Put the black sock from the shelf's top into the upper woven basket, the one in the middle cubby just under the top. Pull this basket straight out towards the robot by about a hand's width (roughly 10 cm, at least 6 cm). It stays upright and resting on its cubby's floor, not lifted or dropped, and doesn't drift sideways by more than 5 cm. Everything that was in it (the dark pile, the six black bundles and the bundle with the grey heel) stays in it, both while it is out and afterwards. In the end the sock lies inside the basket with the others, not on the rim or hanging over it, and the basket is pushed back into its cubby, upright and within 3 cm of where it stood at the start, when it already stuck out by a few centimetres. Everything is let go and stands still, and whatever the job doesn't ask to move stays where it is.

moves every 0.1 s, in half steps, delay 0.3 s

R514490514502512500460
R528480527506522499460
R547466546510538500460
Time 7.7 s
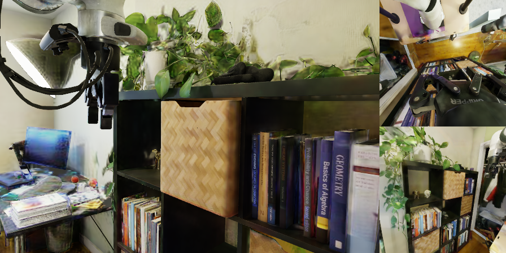C504 R454515381496600502442496581085e380458289

R562454558512548500466
R568446567512554502476
R572444572512556502486
R571444576512558502500
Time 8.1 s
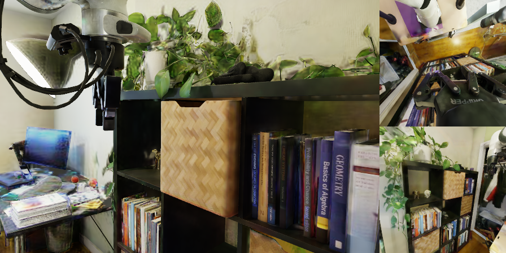C504 R458512384498600506453494588054e381457292

R571444576512558502500
R571444576512558502500
R571444574512556502500
R571444574514556502500
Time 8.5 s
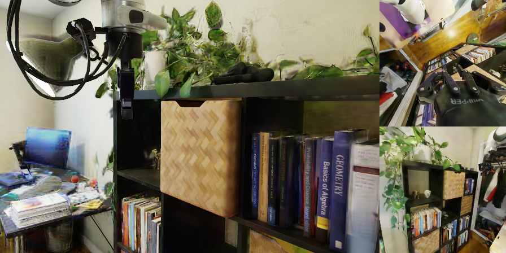C504 R469505394501599514481487597039e384451301

R573446576514558502500
R554458557510542502500
R554462557510542502500
R557462562512544502500
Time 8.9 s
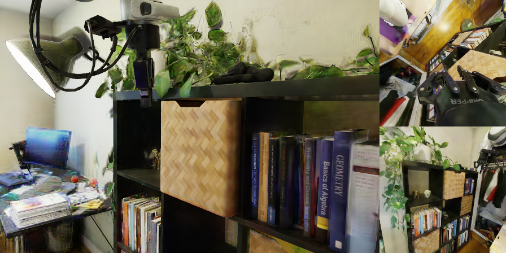C504 R478499402505598519505481598039e387448308

R544468552510536504500
R552468557512538504500
R559468564513544506500
R548474552512536504500
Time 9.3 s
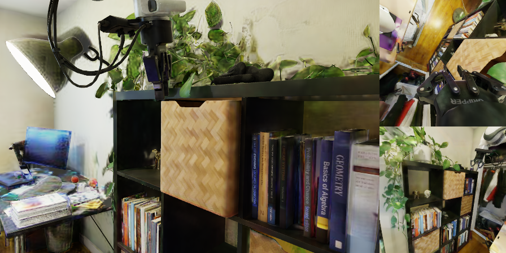C504 R486494410509597522525476594039e392445315

R555476559511538506500
R557476564513540506500
R550478556513534506500
R548480556513532506500
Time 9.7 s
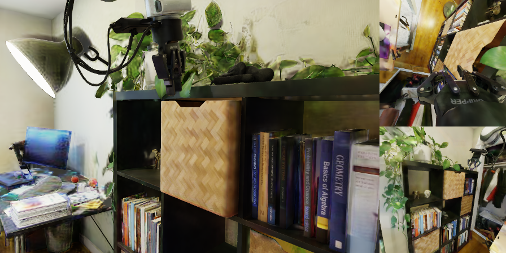C504 R492492416512596525540473588039e395443319

R544484552511530506500
R543484547511528506500
R538484544511526506500
R533486538509520506500
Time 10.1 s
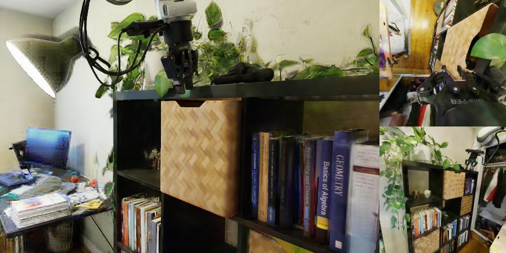C504 R499491423515595528555469578039e401442324

R527486533507518505500
R522486530507516505500
R520488527508514503500
R520488525508514503500
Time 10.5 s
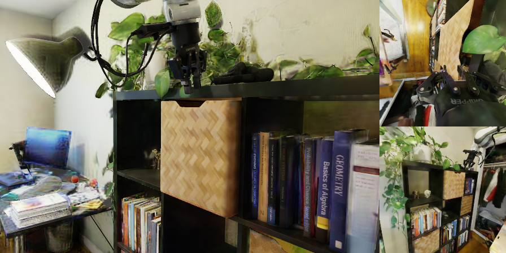C504 R503490427515594530562468571039e404441327

R520488525508512503500
R517488523506512503500
R513488520506510503500
R510490516504506503500
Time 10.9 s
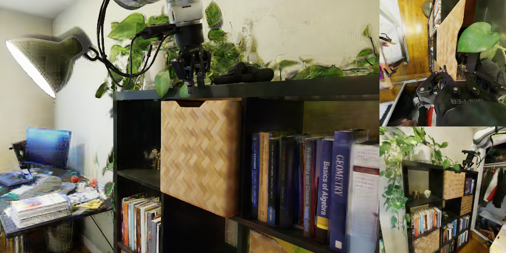C504 R506490429516594531566467568039e406441328

R508490511504506501500
R506490511
R505490509
R503490509
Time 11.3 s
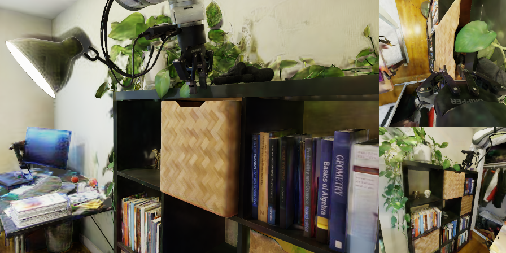C504 R506490430516594531567466566039e407441329

R503494507
R501496504
hold
hold
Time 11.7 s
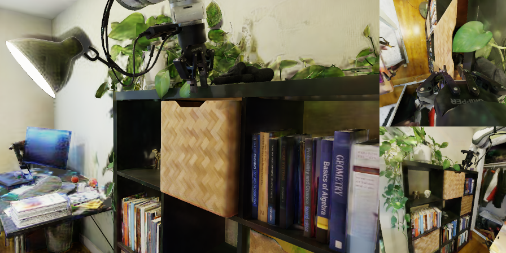C504 R507489431517593532568466564039e407441329

hold
hold
hold
R496514510
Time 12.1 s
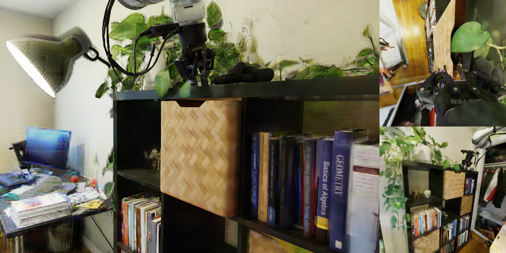C504 R507489432517593532569466564039e408441330

R495528519
R493546533500498500500
R491560541
R492566537500498498500
R493566531
R495562517
R497558506
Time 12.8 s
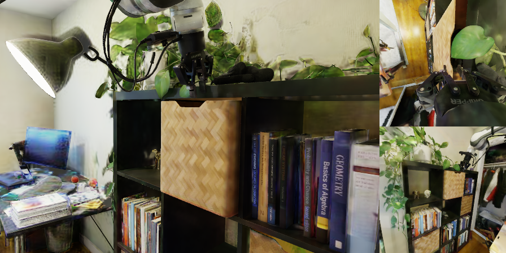C504 R506495438516593533568466565039e410440331

R498552500
R497548495
R495534495
R493522495
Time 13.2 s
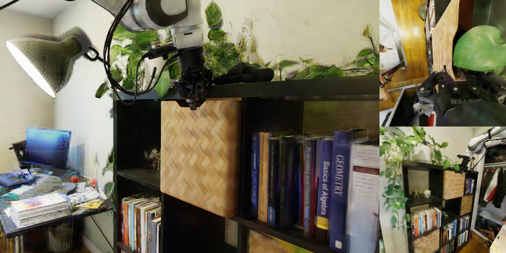C504 R506503441516593533568466565039e412440333

R491514493496498499461
R489510492493498503460
R487508490491498507464
R490504486489498508474
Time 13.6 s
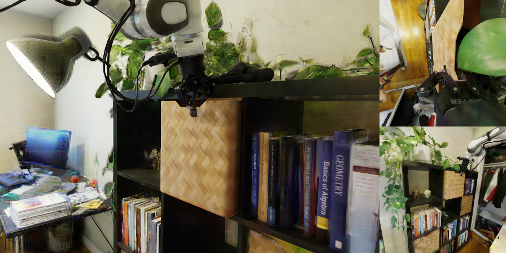C504 R506506441515593533568466565030e413440333

R482502475479498517484
R473498465472498526487
R464494456467500531487
R461488451462498535489
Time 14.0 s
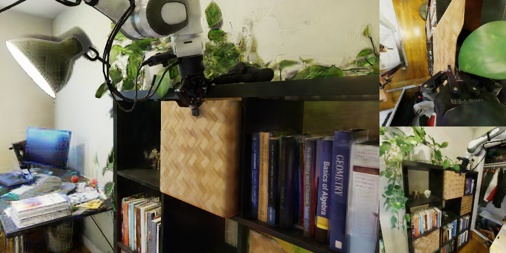C504 R505506441513594531568469566013e414440334

R460486447467498531490
R460484447472498526492
R472484459479498517493
R472486457484498510493
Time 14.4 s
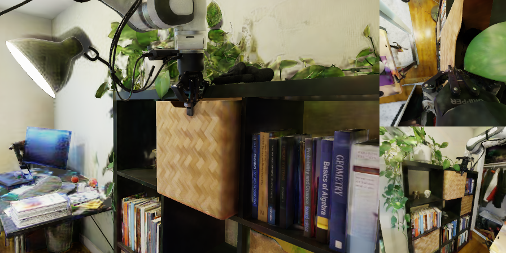C504 R500506436499598517571489569007e418441336

R470486457489498506494
R467488454491498505494
R463488452491498503494
R465490452491498503494
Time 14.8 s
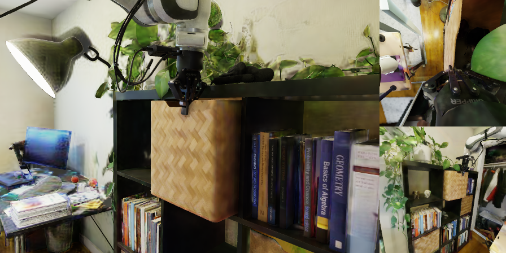C504 R497506434493599512572497570006e420441336

R463490452493498503494
R461490451493498503494
R459490451493498503494
R457490451493498503494
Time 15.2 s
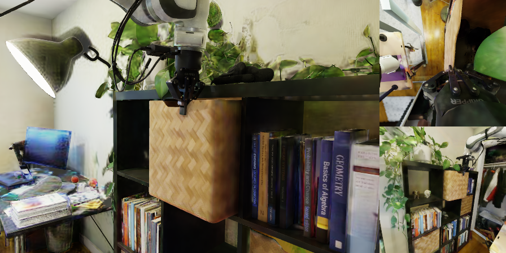C504 R495506432493599511572497570006e419441336

R459488453495496503494
R464488456495496505494
R470488461495496505494
R473488463495496505494
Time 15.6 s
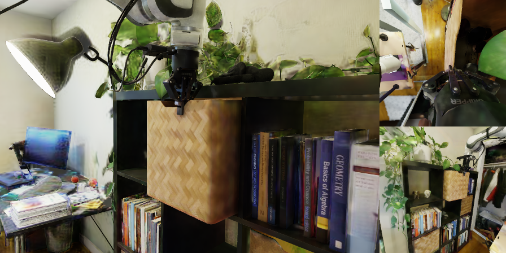C504 R493506430493599510572498570006e416441335

R475488466497496504494
R475488466497496504494
R478488470
R485488479
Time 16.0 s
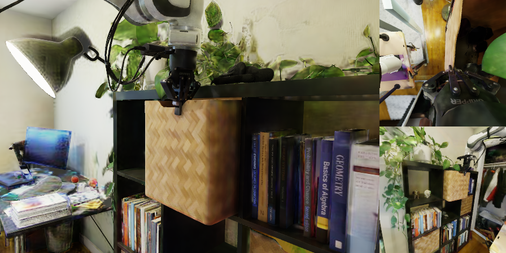C504 R492506429493599510572498570006e415440334

R493490493
R502490502
R507490509
R508490511
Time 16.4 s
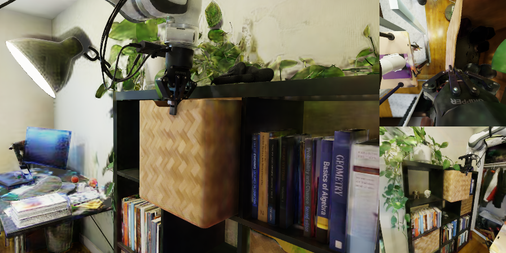C504 R489506424491599507571501571006e413440332

R508490511
R508490511
R508490511
R508490511
R508490511
R508490511
R509492509
R507496507
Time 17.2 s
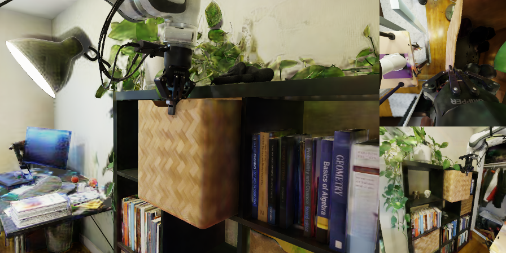C504 R488506424491599508571501571006e412440332

R505498505
R504502503
R504502503
R502504502
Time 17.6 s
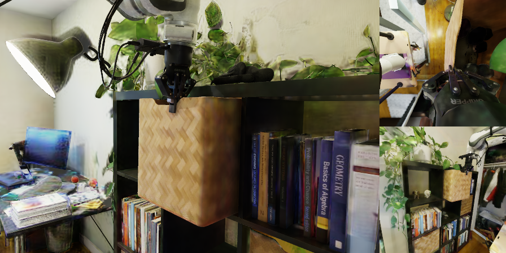C504 R489504425492599509570499571006e412440332

R502504502
R502504500
R502504500
R502504500
R502504500
R502504500
R502504500
R500504500
R500504500
R500504500
R498504500
R498502500498500502540
